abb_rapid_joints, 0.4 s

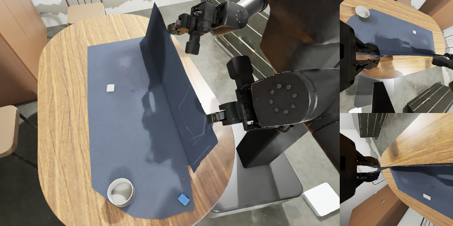R joints 37 -28 16 -132 129 39 85, 241 -415 239, 37 -69 -62, 90 11 42, 9. L joints -24 68 -61 -160 33 68 -6, 191 82 229, 16 -47 -87, -99 -11 -12, 9. Camera 390 397 749, -10 -57 -82, -99 17 1
T_ROB_R: MoveAbsJ [37.0,-27.7,15.7,-131.6,129.2,38.9,85.2], vmax, fine, tool0;
T_ROB_R: g_MoveTo 9.1;
T_ROB_L: MoveAbsJ [-24.0,68.4,-61.4,-160.0,33.2,67.6,-5.7], vmax, fine, tool0;
T_ROB_L: g_MoveTo 9.3;

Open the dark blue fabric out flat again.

T_ROB_R: MoveAbsJ [44.9,-26.7,16.8,-128.5,130.1,44.2,80.6], vmax, fine, tool0;
T_ROB_R: g_MoveTo 0.0;
T_ROB_L: MoveAbsJ [-17.9,69.8,-70.1,-159.6,26.2,62.6,-1.0], vmax, fine, tool0;
T_ROB_L: g_MoveTo 0.0;
